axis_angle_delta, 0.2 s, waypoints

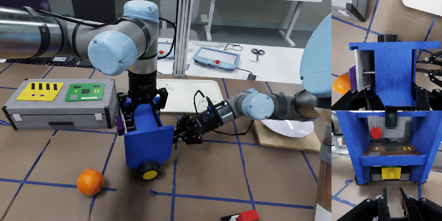R 489 12 71, -32 86 -40, 94 35 -1, 26. L 453 110 189, -1 1 -100, 33 -94 -2, 61. Camera -30 24 642, 76 3 -65, 7 -100 4

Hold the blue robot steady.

right position: -1.3 -0.6 3.6; rotation: -0.33 -0.92 0.19 0.2; gripper: 2.6
left position: 0.0 0.0 0.0; rotation: -0.92 -0.33 0.23 0.7; gripper: 2.2
